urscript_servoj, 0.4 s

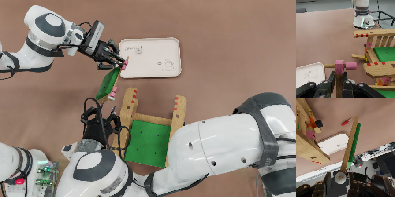R joints 85 42 13 -75 -66 87 -41, 175 166 264, 87 -13 -48, 27 93 25, 35. L joints -13 1 -17 -137 -75 123 131, 359 122 238, -25 -80 -55, -95 30 -1, 14. Camera -82 7 1034, 35 2 -94, -1 -100 -2
servoj([1.4850, 0.7243, 0.2204, -1.3098, -1.1478, 1.5268, -0.7109]) # right
rq_move(150) # right
servoj([-0.2246, 0.0112, -0.2959, -2.3922, -1.3029, 2.1479, 2.2917]) # left
rq_move(212) # left

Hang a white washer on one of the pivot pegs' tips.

servoj([1.4991, 0.7539, 0.2177, -1.2584, -1.1346, 1.4871, -0.7202]) # right
servoj([-0.2246, 0.0127, -0.2959, -2.3922, -1.3028, 2.1491, 2.2917]) # left
rq_move(255) # left
